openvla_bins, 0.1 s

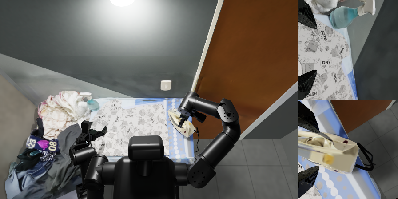R 252 170 1363, 2 51 86, -53 73 -42, 81. L -349 170 1306, 23 -40 89, 96 22 -14, 95. Camera 1332, -2 -51 -86

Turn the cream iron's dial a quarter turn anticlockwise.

128 128 128 128 137 144 217 128 128 128 128 128 128 255
